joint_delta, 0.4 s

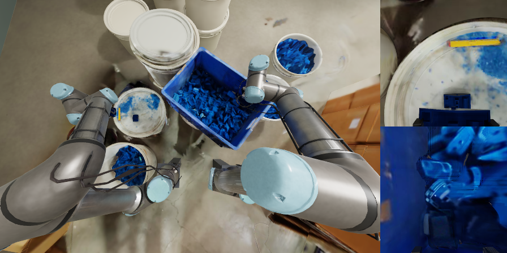R joints 77 -70 104 -120 -115 27, 538 -334 608, -16 -39 -90, 60 69 -41, 62. L joints 121 -63 99 -123 -89 118, 440 654 557, -5 -1 -100, 100 4 -5, 61. Camera 248 74 1308, 13 1 -99, 2 -100 -1

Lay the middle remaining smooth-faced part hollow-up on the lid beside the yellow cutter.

R500502501497499500501 L500690532218558482460
